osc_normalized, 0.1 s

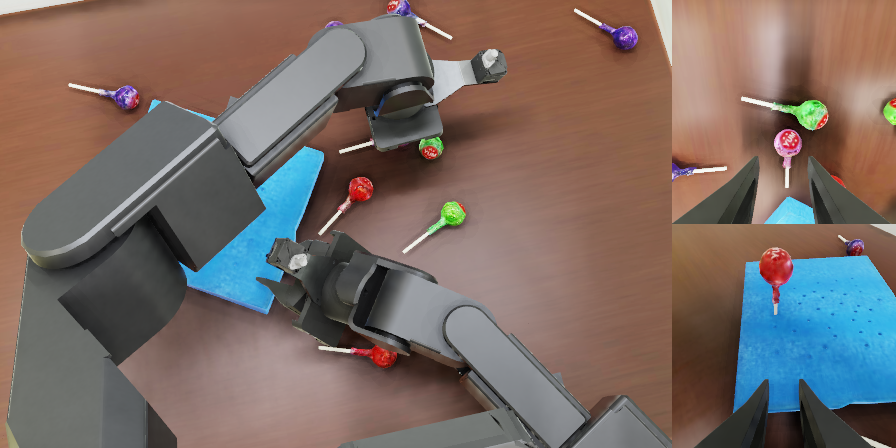R 317 62 30, 49 67 -56, 81 -58 1, 23. L 441 -102 52, 1 -10 -100, -100 -2 -1, 38. Camera 107 43 1055, 23 -5 -97, -22 -98 0

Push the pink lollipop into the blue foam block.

[0.000, 0.000, 0.000, 0.000, 0.000, 0.000, 0.52, -0.003, 0.003, -0.048, 0.012, 0.001, -0.004, 0.23]
